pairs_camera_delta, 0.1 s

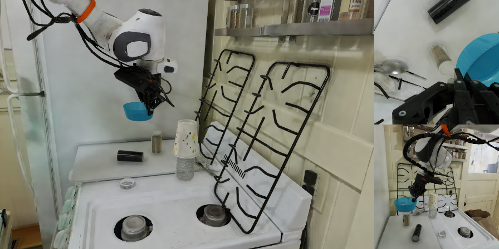R -136 -47 932, -9 79 61, -78 -44 45, 3. Camera 460, 5 -95 -32

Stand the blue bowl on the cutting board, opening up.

position x=-20 y=+27 z=+23 rotation rx=+0.3 ry=+2.4 rz=+0.3 grip=-3
